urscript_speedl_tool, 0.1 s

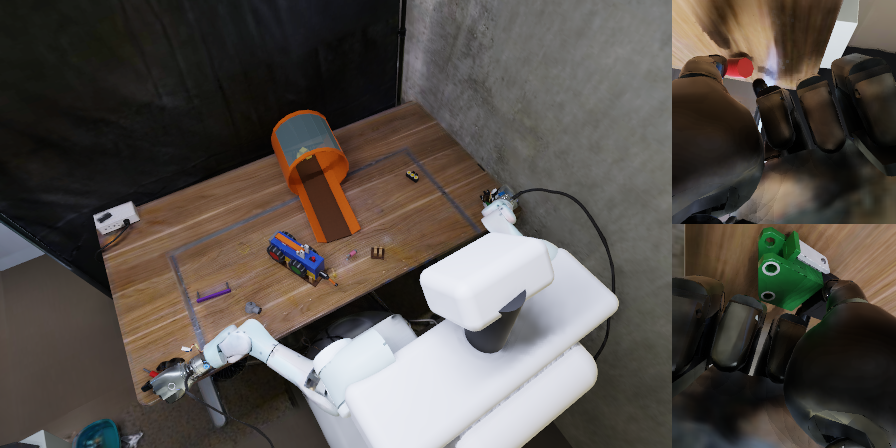R 591 1215 931, -25 70 66, -93 0 -36, 20, tips 36 -142 242, 38 -171 241, 32 -137 143, 51 -142 133, 63 -143 118. L -537 1231 272, -60 76 26, -39 0 -92, 29, tips -42 146 235, -42 184 235, -17 148 143, 1 156 132, 19 160 122. Camera 1249, 0 83 55, 100 0 0

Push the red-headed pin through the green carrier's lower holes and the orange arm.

speedl(in_tool([0.000, 0.000, 0.000, 0.00, 0.00, 0.00]), a=5) # right
rq_move(255) # right
set_thumb([0.000, 0.000, 0.000]) # right
set_index([0.000, 0.000, 0.000]) # right
set_middle([0.000, 0.000, 0.000]) # right
set_ring([0.000, 0.000, 0.000]) # right
set_little([0.000, 0.000, 0.000]) # right
speedl(in_tool([0.008, 0.000, 0.017, 0.02, 0.02, -0.01]), a=5) # left
rq_move(188) # left
set_thumb([0.000, 0.000, 0.000]) # left
set_index([0.000, 0.000, 0.000]) # left
set_middle([0.000, 0.000, 0.000]) # left
set_ring([0.000, 0.000, 0.000]) # left
set_little([0.000, 0.000, 0.000]) # left
